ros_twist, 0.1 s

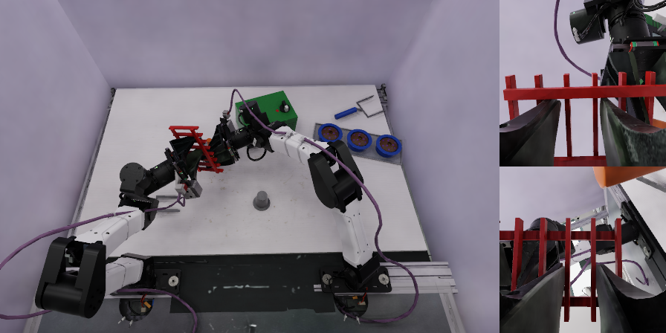R 314 125 178, -26 93 -25, -21 -31 -93, 29. L 313 138 256, 49 -86 15, -21 -29 -93, 42. Camera -168 3 941, 51 0 -86, -1 -100 0

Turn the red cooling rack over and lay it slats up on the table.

right_twist: {linear: {x: -0.006, y: 0.003, z: 0.000}, angular: {x: 0.00, y: 0.00, z: 0.00}}
right_gripper: {position: 0.000}
left_twist: {linear: {x: -0.072, y: 0.068, z: -0.013}, angular: {x: 0.06, y: -0.02, z: -0.08}}
left_gripper: {position: 0.042}
